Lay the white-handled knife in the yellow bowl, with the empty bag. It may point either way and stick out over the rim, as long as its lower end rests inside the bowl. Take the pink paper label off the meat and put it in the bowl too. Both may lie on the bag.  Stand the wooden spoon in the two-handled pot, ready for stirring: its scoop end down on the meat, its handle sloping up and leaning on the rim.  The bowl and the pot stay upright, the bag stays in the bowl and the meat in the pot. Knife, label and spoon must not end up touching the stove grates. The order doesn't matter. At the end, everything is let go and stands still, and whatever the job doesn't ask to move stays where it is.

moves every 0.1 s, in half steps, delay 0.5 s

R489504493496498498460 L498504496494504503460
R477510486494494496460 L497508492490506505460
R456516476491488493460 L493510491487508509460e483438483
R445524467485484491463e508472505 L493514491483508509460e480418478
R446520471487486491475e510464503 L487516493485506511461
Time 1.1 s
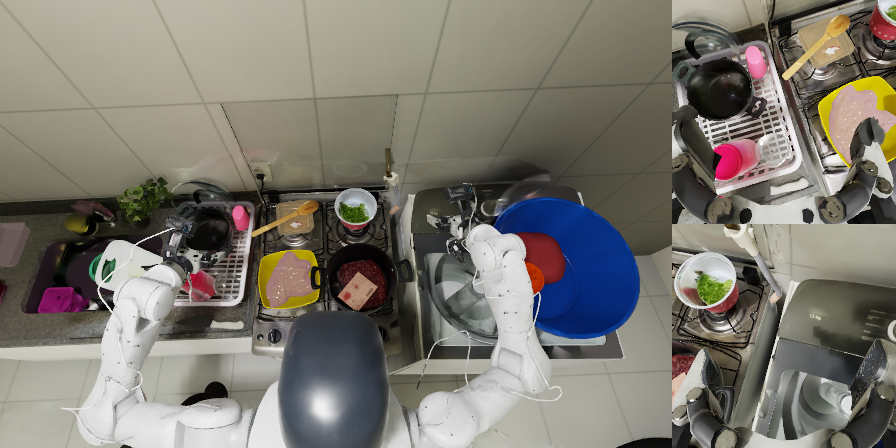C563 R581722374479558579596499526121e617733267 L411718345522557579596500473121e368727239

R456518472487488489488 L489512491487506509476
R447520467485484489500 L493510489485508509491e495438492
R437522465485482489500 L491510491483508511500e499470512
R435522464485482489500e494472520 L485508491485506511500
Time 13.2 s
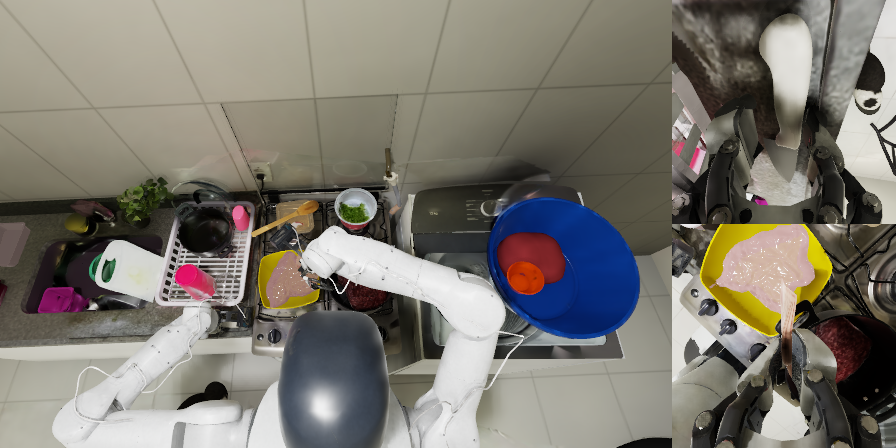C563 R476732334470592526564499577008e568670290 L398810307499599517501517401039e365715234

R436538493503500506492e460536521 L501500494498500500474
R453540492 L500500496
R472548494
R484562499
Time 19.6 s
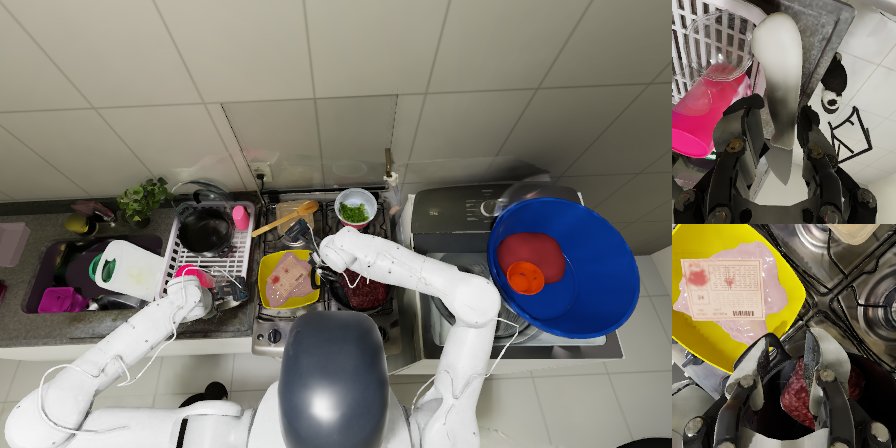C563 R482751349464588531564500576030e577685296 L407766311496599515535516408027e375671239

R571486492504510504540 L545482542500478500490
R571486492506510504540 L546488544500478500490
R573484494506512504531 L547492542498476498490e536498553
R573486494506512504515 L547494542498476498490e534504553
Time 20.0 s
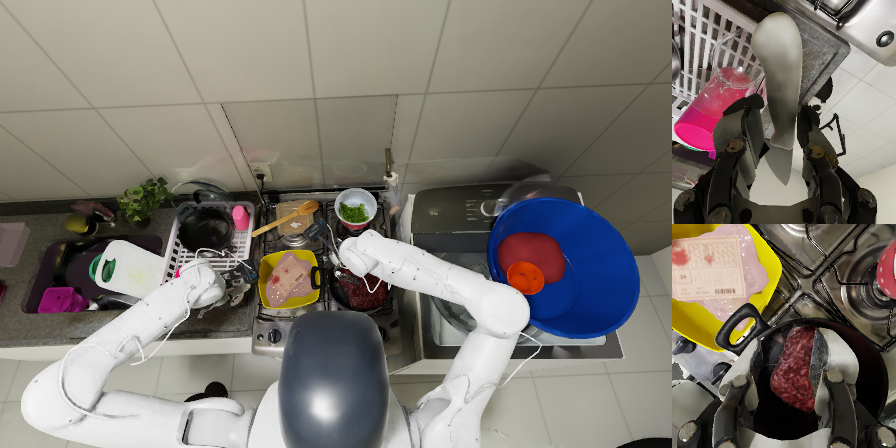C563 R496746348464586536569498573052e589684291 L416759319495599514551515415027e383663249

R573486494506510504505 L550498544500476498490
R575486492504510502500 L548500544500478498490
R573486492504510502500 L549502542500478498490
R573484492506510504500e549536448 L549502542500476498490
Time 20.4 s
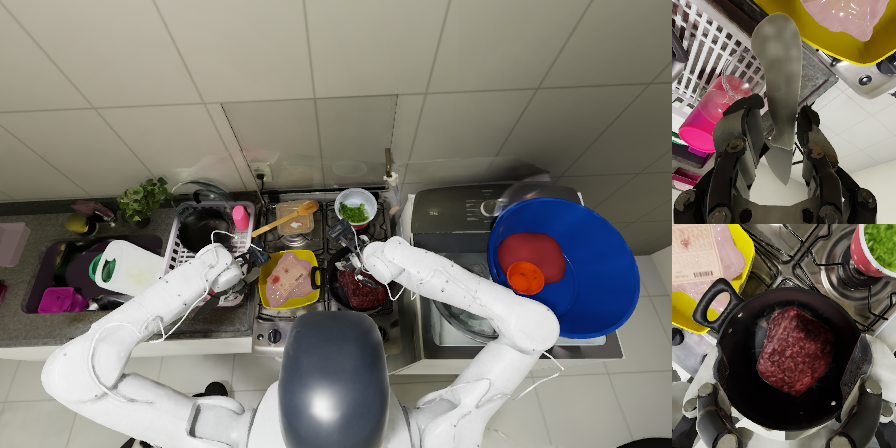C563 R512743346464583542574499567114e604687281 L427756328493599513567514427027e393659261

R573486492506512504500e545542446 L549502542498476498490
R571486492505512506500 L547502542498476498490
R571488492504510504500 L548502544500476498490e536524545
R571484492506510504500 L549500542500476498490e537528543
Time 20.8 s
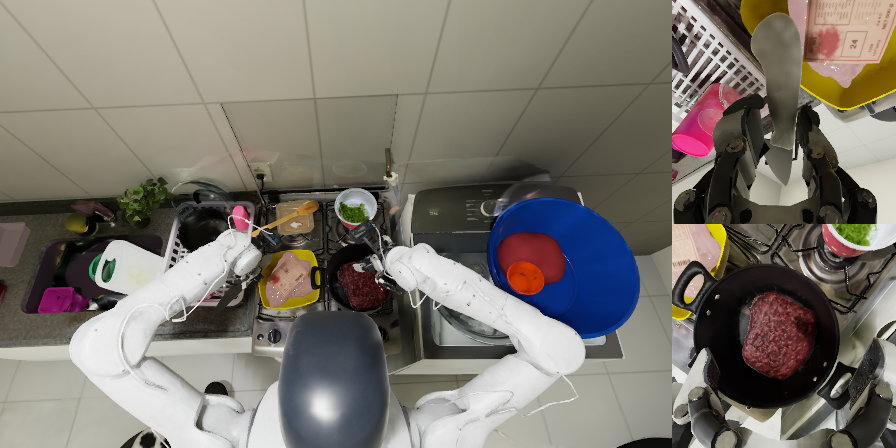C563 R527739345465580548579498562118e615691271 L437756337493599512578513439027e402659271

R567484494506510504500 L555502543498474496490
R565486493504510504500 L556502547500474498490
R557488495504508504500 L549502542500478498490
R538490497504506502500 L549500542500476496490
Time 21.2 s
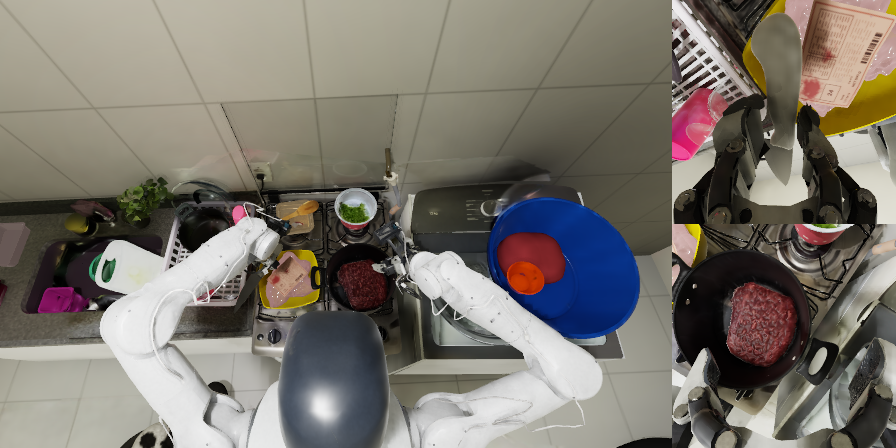C563 R540736343466578553583499556118e622697262 L445756344492599510587512452027e410661279

R526494498 L550500546500472496490
R518496498502502500500 L549500542500476498490
R512498499 L549512542500478498490
R504498498 L547520542500478498490
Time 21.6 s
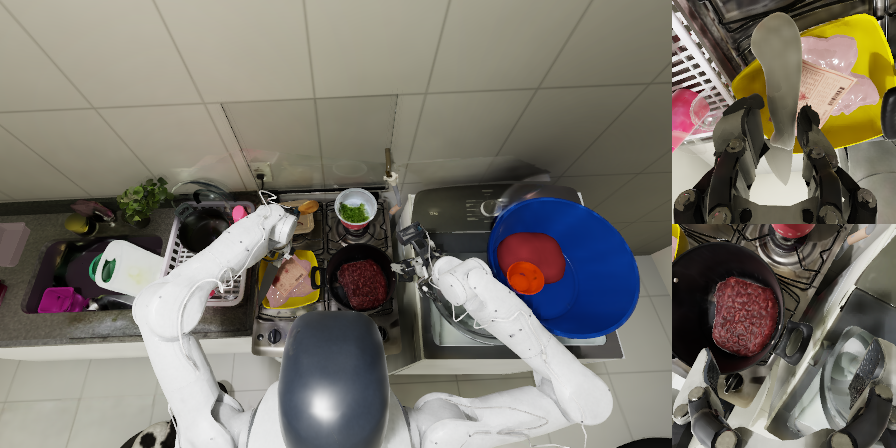C563 R553733342467575557586499551118e627702252 L456756353492599509594511469027e420666287

L541522534498482498490
L522526520500490498490
L505530508
L498528502
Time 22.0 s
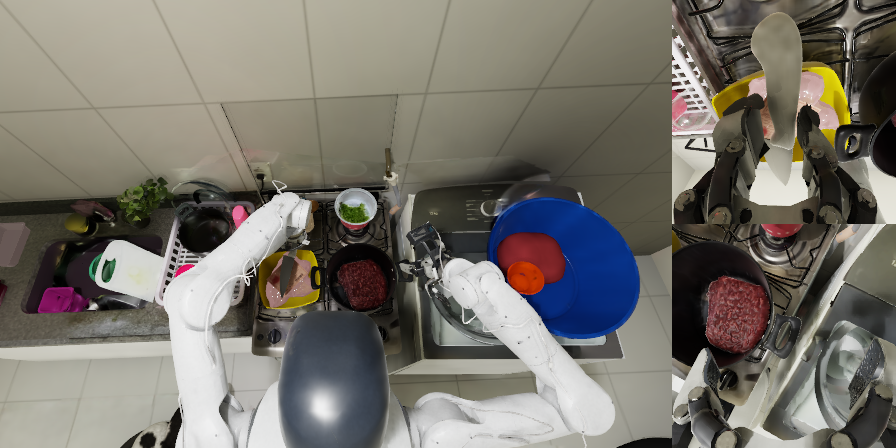C563 R558732342468574559587499549118e628705247 L466757361492599507599509486027e431672293

L498524500
L500520500
L500514500
L500510500
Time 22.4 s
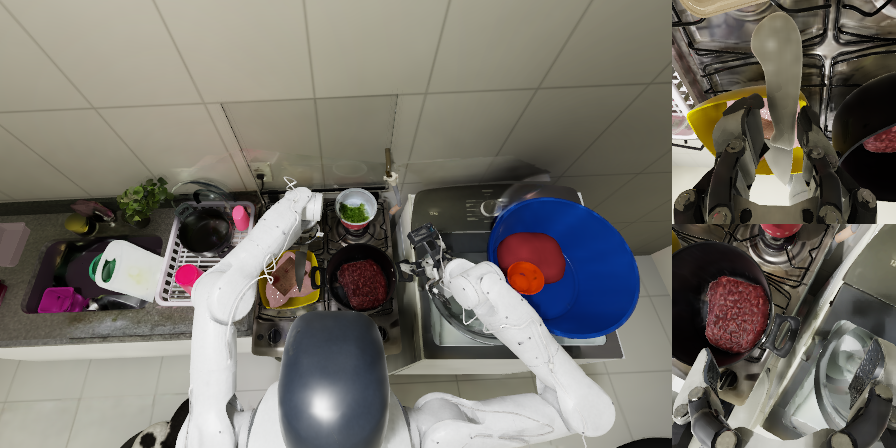C563 R558732341468574559587499549118e628705247 L473762367492599507600508496027e439680297

L498510502
L498512502
L498514502
L498510502
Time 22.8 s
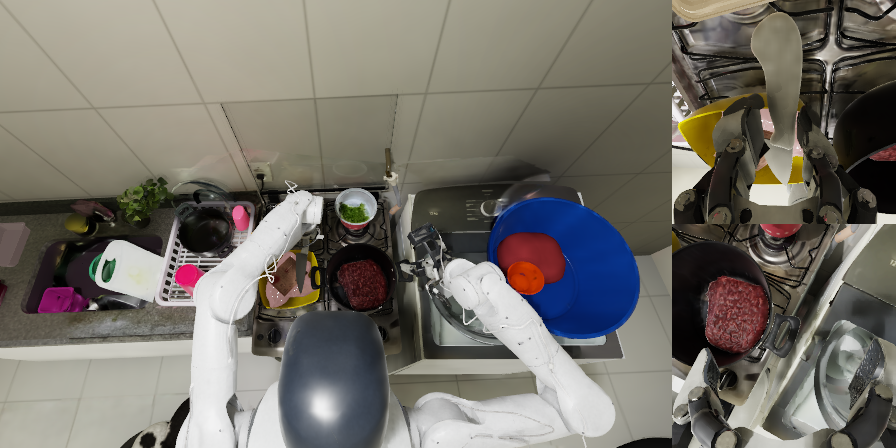C563 R558732341468574559587499549118e628705247 L473766367492599507600508496027e439682298

L498504500500498500518
L498500502500498500518
L498498500500498500515
hold
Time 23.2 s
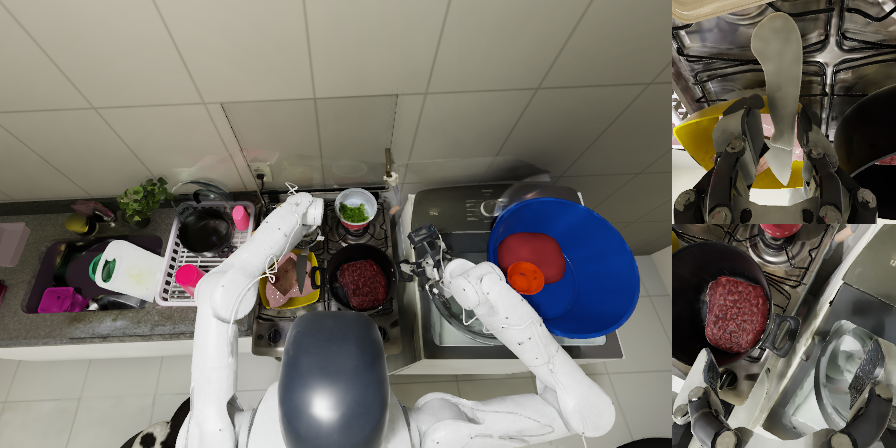C563 R558732341468574559587499549118e628705247 L473768367492599507600508496027e439684298

hold
hold
hold
hold
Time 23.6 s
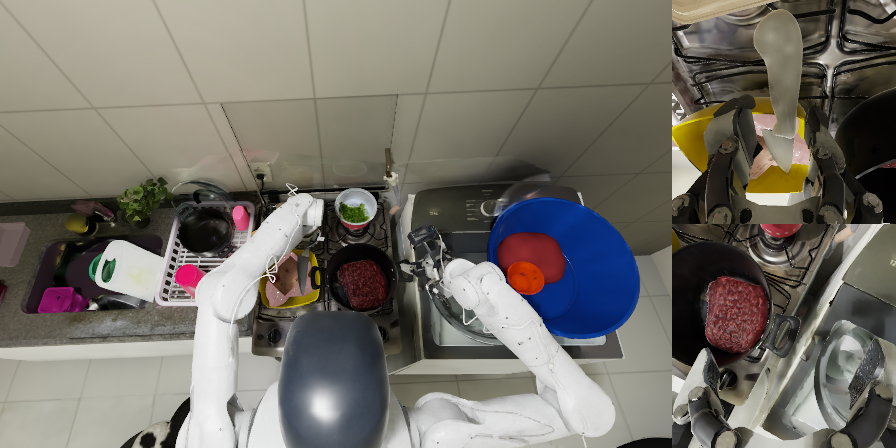C563 R558732341468574559587499549118e628705247 L473769367492599507600508496042e439684298

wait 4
L500488500
L500476500
L494452505502504498500
L487436509504510496500
L470456518513520493500
L460486521517528491500
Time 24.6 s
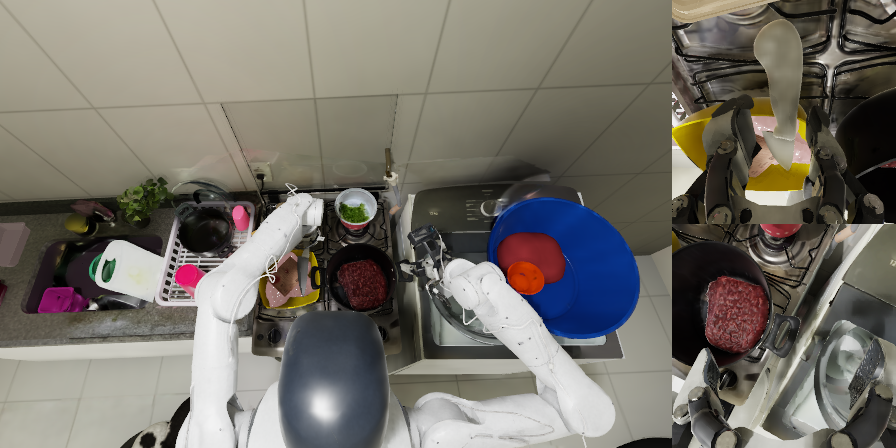C563 R558732341468574559587499549118e628705247 L473769367492599506600508497043e439683298

L454508516517530491500
L456512516517530489500
L457514514515530489500
L452514516517528491500
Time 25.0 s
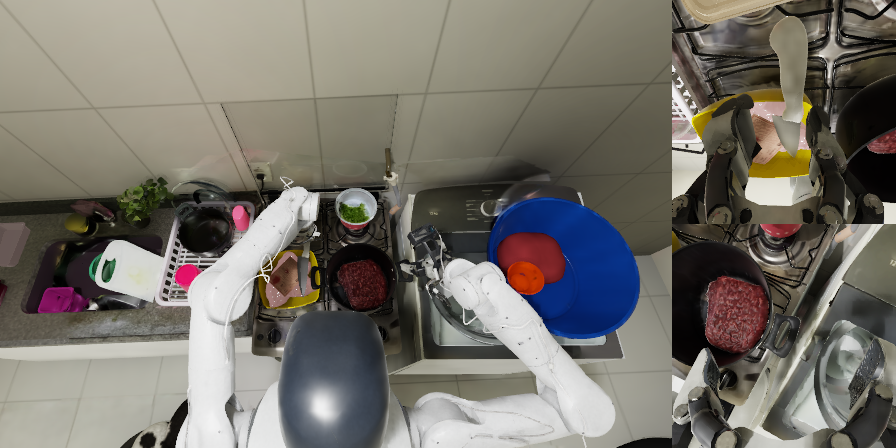C563 R558732341468574559587499549118e628705247 L470760368494599510599506492044e436679296

L454516518517530491500
L454516516517530491500e435520485
L454518516517528491500e437524485
L461520515515528489500
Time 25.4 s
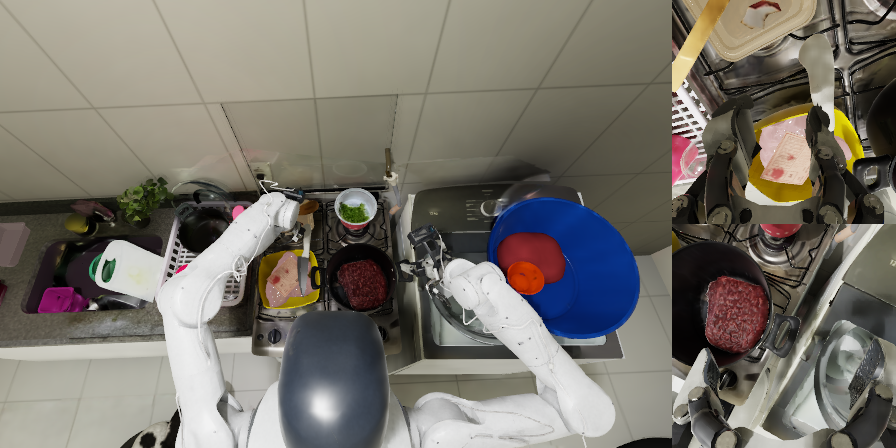C563 R558732341468574559587499549118e628705247 L462761373505597523596502471044e422676293

L458518517515530489500
L452520518517530491500
L448520520517528491500
L452518516515524491500
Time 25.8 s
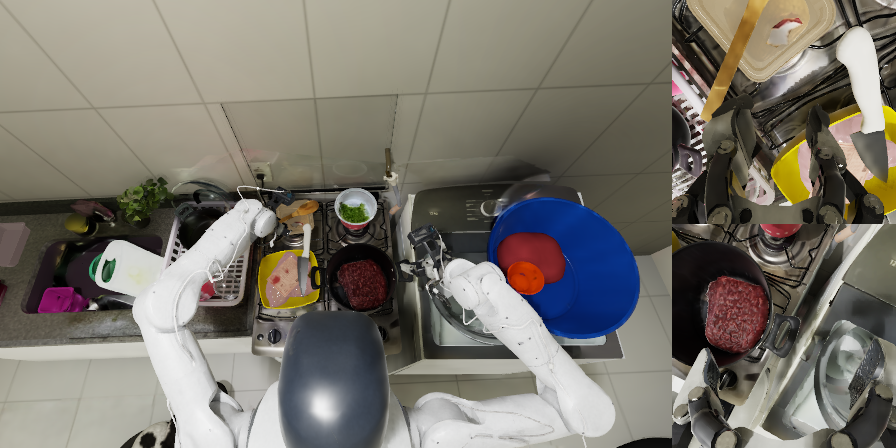C563 R558732341468574559587499549118e628705247 L452763377517593534587502450044e410677290

L465514511508514495500
L473512510506512497500
L477510510508516497500
L473512510508512497500e484528499
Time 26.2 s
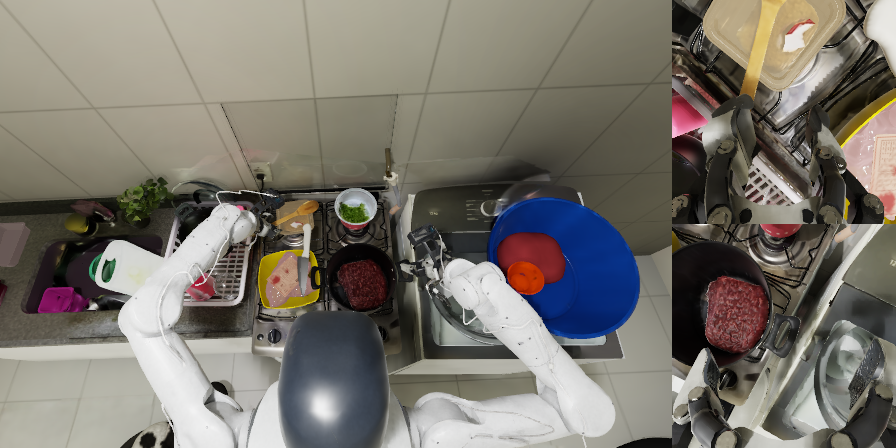C563 R558732341468574559587499549118e628705247 L444766381533586539573503432044e401682287

L477510508506510497500e488526499
L487506507504508496500
L489504507504506498500
L490506505504506498500
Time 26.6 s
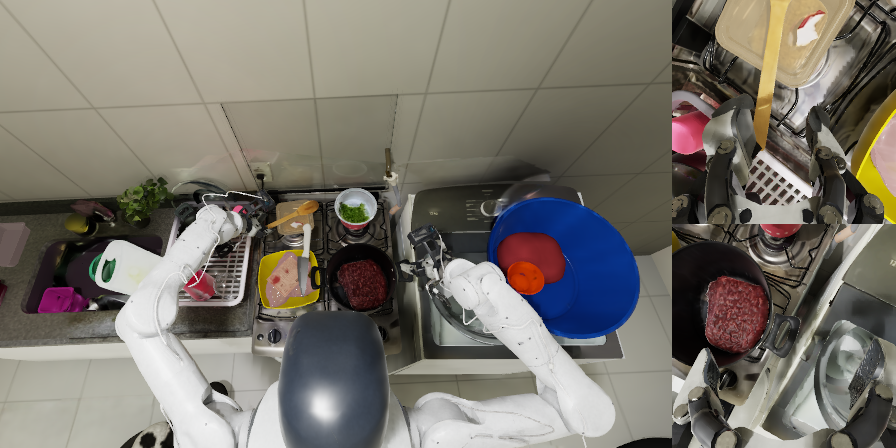C563 R558732341468574559587499549118e628705247 L438768384542581541564506423044e397686286

L488506505502506498500
L488506505502506498500
L490504505504506498500
L498504502
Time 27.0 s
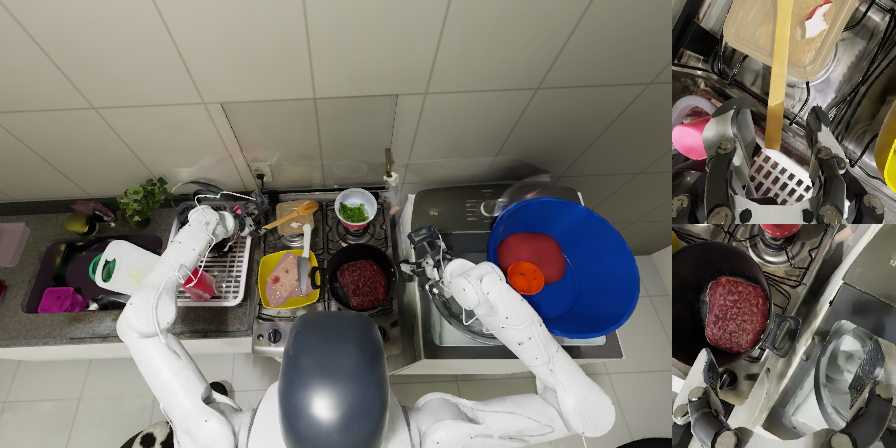C563 R558732341468574559587499549118e628705247 L434769385546578541558508419044e395690286

hold
hold
hold
L504512502
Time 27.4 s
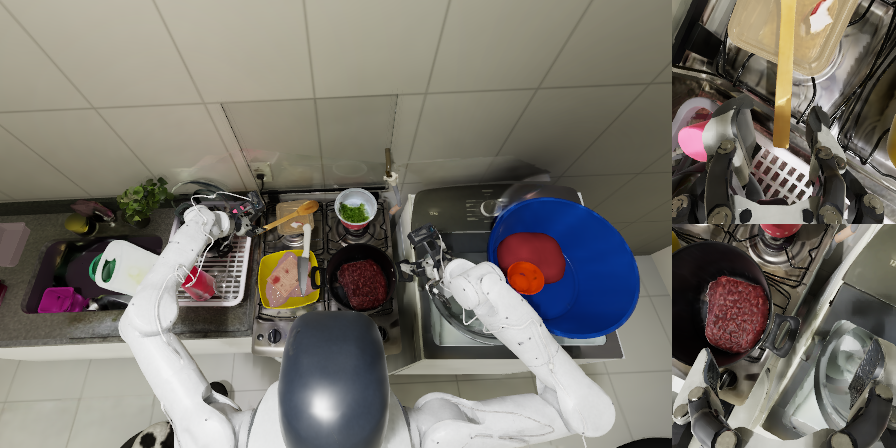C563 R558732341468574559587499549118e628705247 L432770386550576541555509417044e395692287

L506522504
L515542509
L519556516
L519558512
L513552509
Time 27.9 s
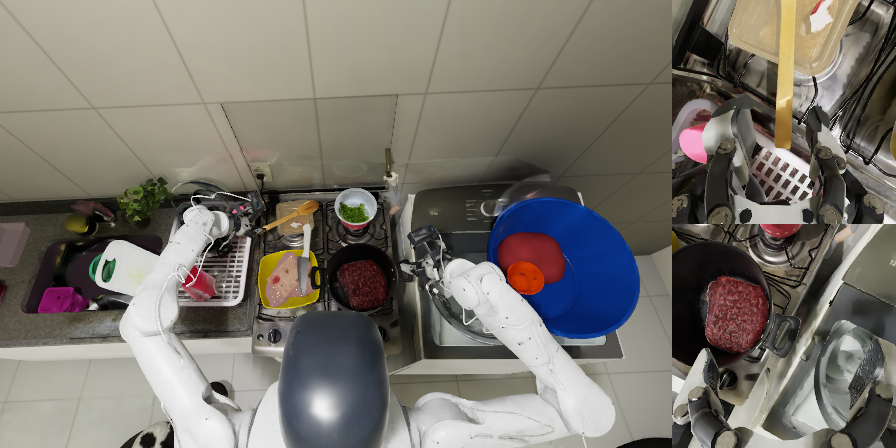C563 R558732341468574559587499549118e628705247 L431770387550576541554510416044e396694287

L509538507
L508530505
L504516504500500500460
L504506502500500500460
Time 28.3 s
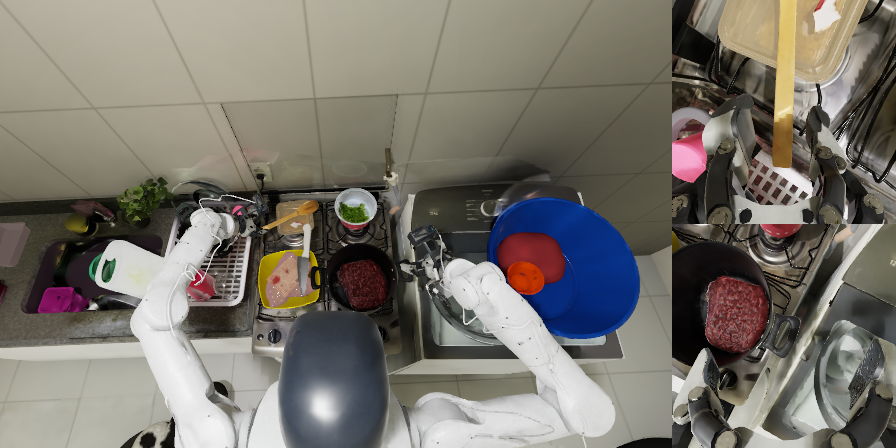C563 R558732341468574559587499549118e628705247 L434780389550576541554510416044e399699291

L502500500500500500470
L504500500500502500477
L504500500500502500478
L504500500500500500478
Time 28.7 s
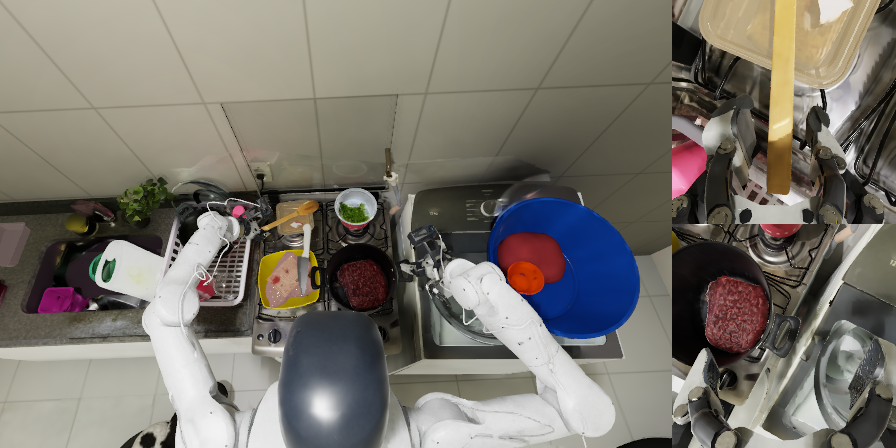C563 R558732341468574559587499549118e628705247 L435785390550576541554510416037e402703293

L502486498
L502472498
L500438496
L505414490
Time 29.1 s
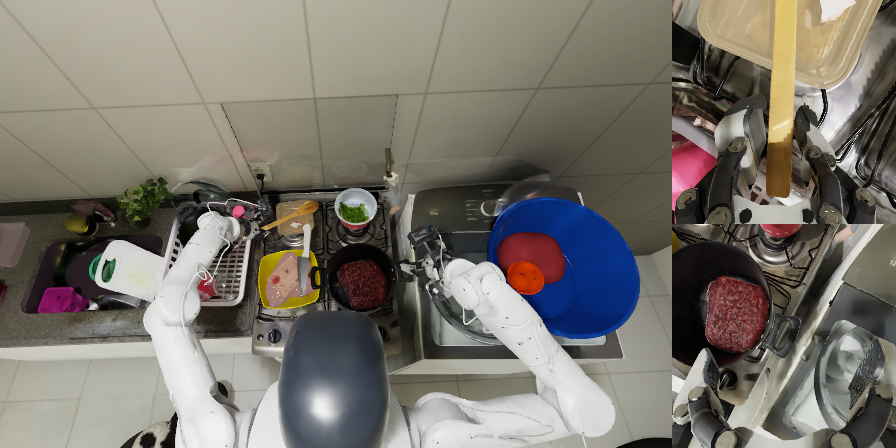C563 R558732341468574559587499549118e628705247 L435786390550576541554510416024e402704293

L509400483e457452464
L514402473e453456458
L514424479
L511448487
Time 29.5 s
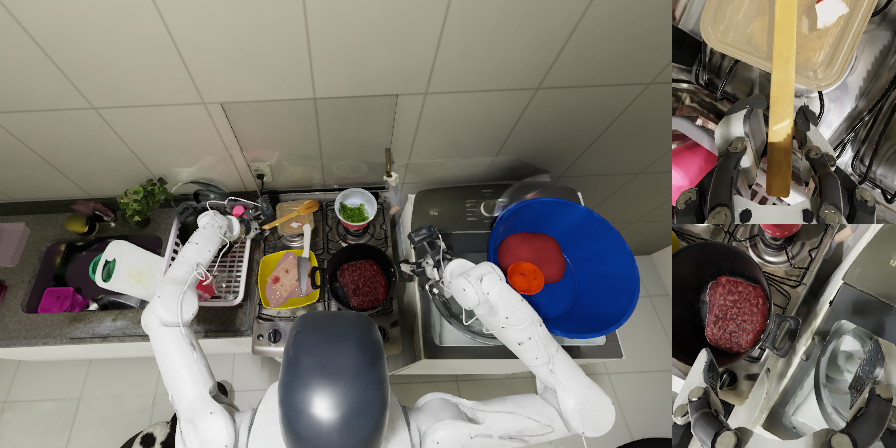C563 R558732341468574559587499549118e628705247 L436781389550577540554509416024e400700291

L502478494
L500490498
hold
hold
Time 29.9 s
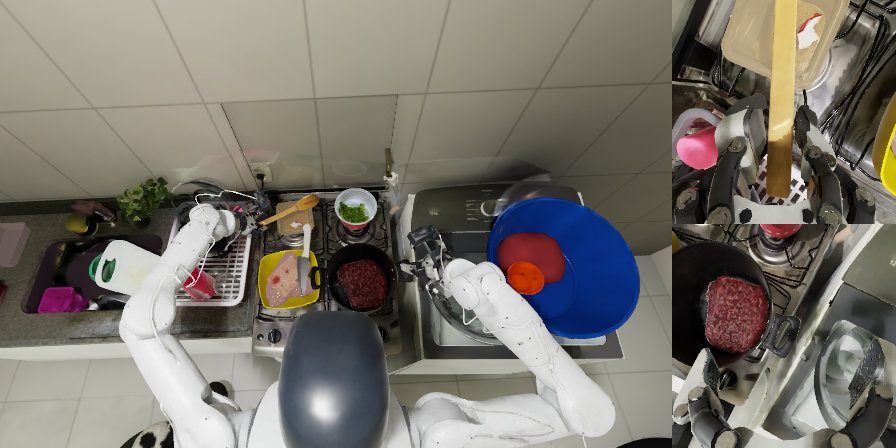C563 R558732341468574559587499549118e628705247 L438765385550577541554509416024e394692286

hold
hold
hold
hold
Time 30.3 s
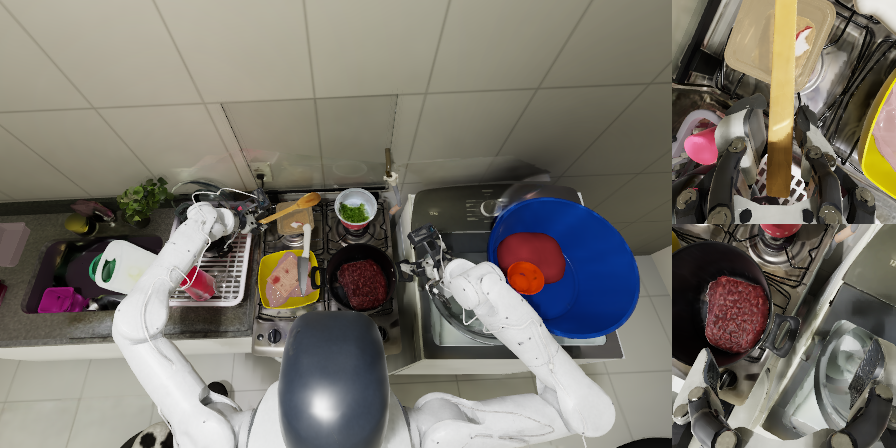C563 R558732341468574559587499549118e628705247 L439761384550576541554510416024e392690284

hold
L507498491
L512496479498498502490
L526490458496498504490
L535484445494498505490
L530484452494498503490
L530484452496498504490
L531486442494496505490
L540482435494498503490e478492472
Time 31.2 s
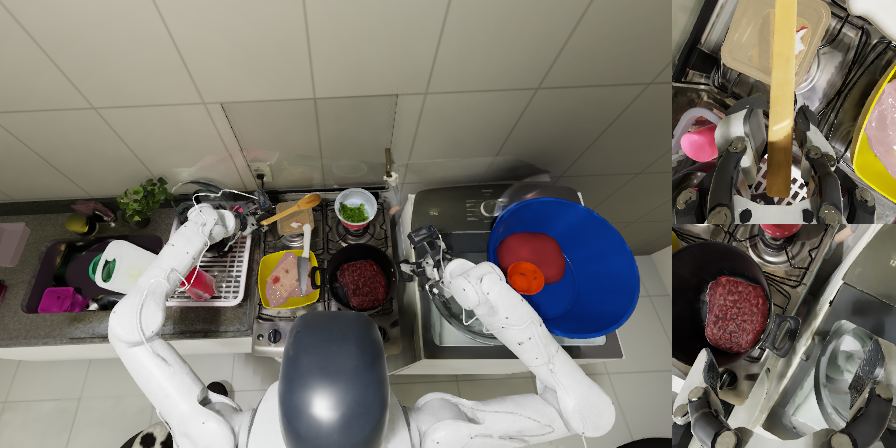C563 R558732341468574559587499549118e628705247 L440760381549577541555509417024e391688282

L539480437494498503490e480496474
L541478437494498503490
L543478437496498506490
L539478439496498506490
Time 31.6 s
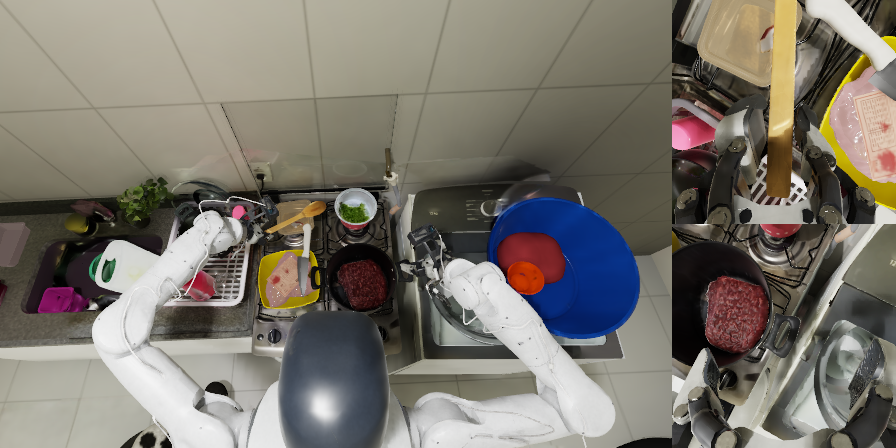C563 R558732341468574559587499549118e628705247 L446757371545580539557508418024e388684277

L539480437494498503490
L539480439496498504490
L539480439496498506490e497496492
L539480439494498505490e498498496
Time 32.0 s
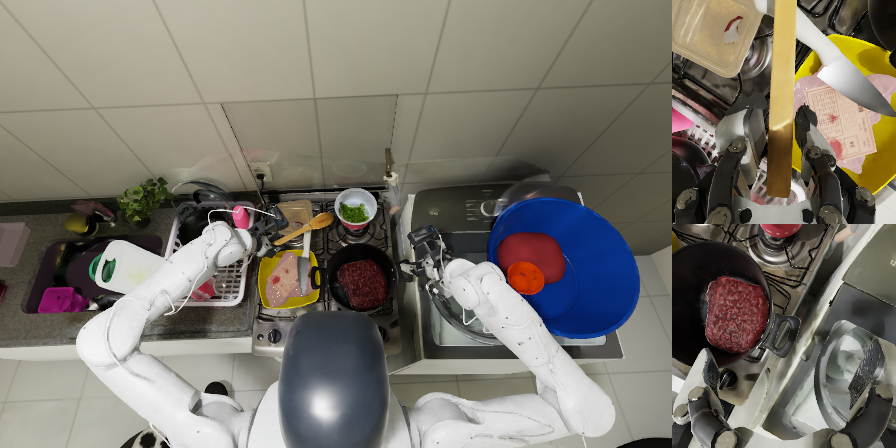C563 R558732341468574559587499549118e628705247 L453754358541584536560505420024e385681272

L541480437494498503490
L539482437494498503490
L541480437496498506490
L539480439496498506490
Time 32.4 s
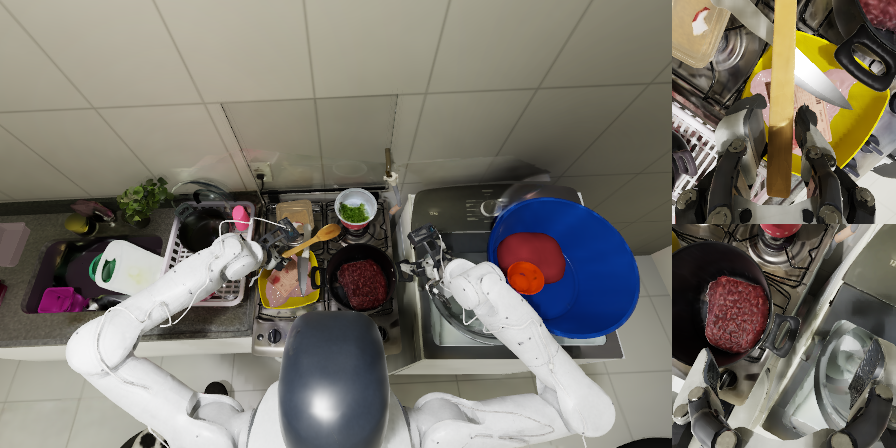C563 R558732341468574559587499549118e628705247 L460750345536587534562504422024e384678270

L539480439496498506490
L539482439496498506490
L539482439496498506490e519488514
L543498443491498509490e534490529
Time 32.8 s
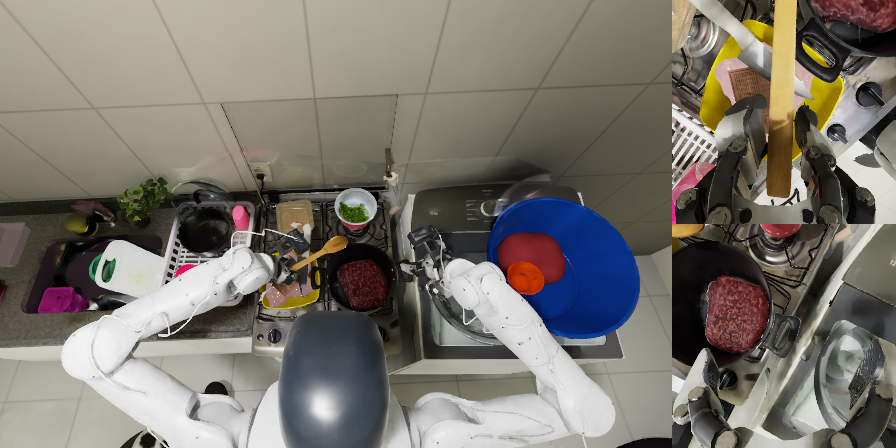C563 R558732341468574559587499549118e628705247 L468747333532590530565502424024e385676269

L551514444487500511490
L544518456489500511490
L536534479491500513490
L531550495489500513490
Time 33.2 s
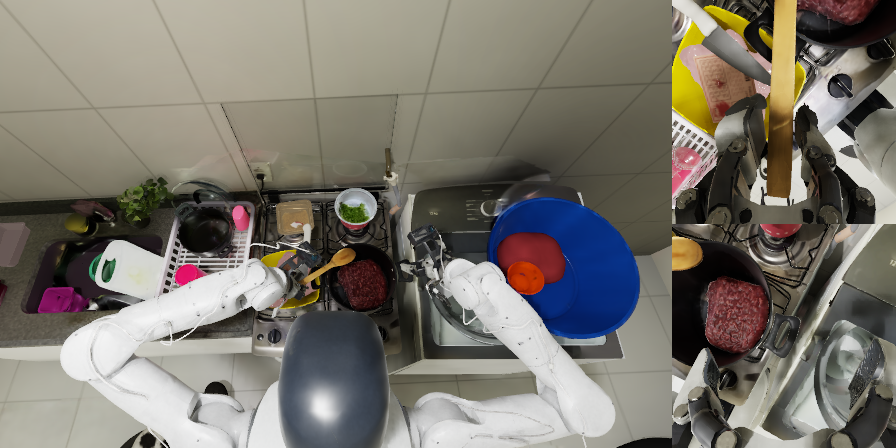C563 R558732341468574559587499549118e628705247 L475743320528592527568501427024e389671270

L526552498487502513490
L514530501493500507490
L510526501496500506490e520516522
L510528503496500504490e518518524
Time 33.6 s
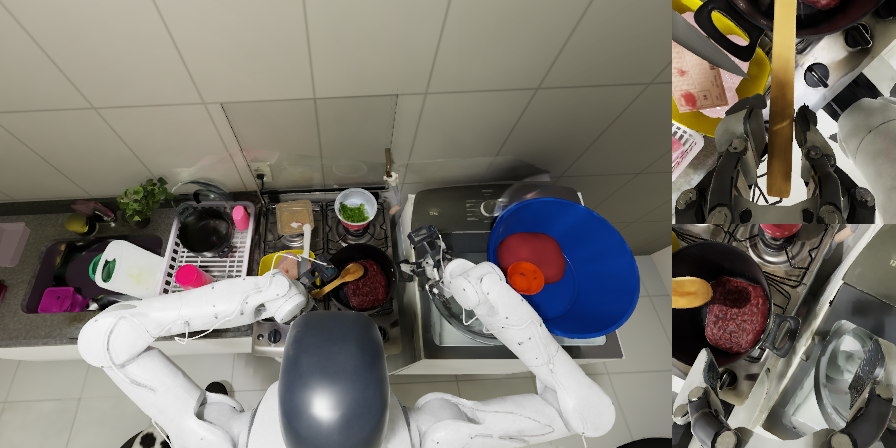C563 R558732341468574559587499549118e628705247 L483745311520596521569501428024e397668276

L512528501496500504490
L510522503496500504490
L508520503
L506516501498502504490
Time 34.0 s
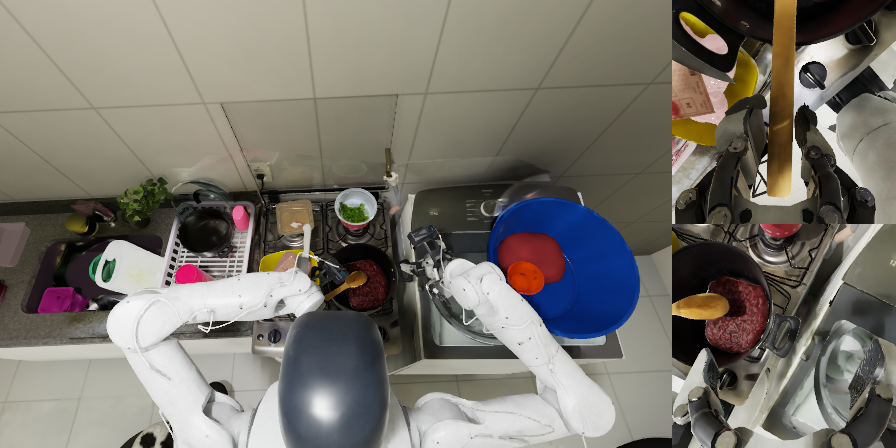C563 R558732341468574559587499549118e628705247 L487753310513598515569502427024e406669283

L502516500
L502516502
L500516502
L500514500
